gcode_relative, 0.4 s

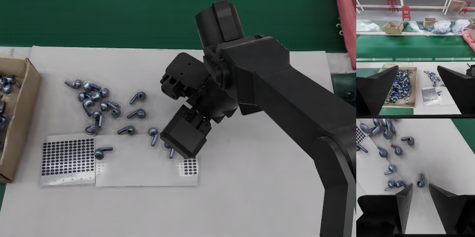R 365 -74 29, 18 28 -94, 83 -56 0, 34. L 352 231 281, 77 -1 -64, -1 -100 0, 86. Camera 91 -48 612, 41 1 -91, 2 -100 0

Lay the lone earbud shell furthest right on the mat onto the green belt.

T1 G91 G1 X2.3 Y2.7 Z-6.3 A-0.4 B0.1 C0.3 S8.8
T2 G91 G1 X0.0 Y0.0 Z0.0 A0.0 B0.0 C0.0 S86.0
